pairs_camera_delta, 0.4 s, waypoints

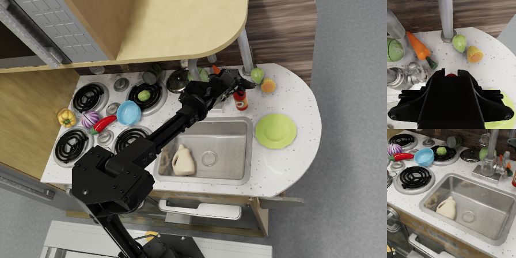R 102 -107 703, 36 -21 91, 93 10 -35, 16. Camera 702, -27 -46 -84

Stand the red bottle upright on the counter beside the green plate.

position x=+26 y=+7 z=+24 rotation rx=-0.4 ry=+0.5 rz=+0.8 grip=-16
